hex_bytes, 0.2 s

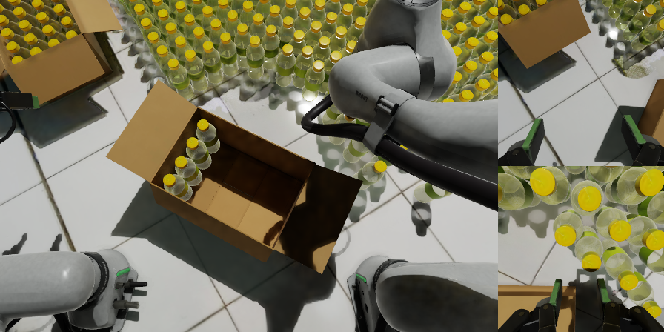R 224 701 360, 0 100 0, 91 0 -42, 45. L -486 555 297, 3 90 44, 100 -4 1, 90. Camera 925, -3 96 28, 100 3 0

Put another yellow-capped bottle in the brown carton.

84285689580C801804810800800800800800800018
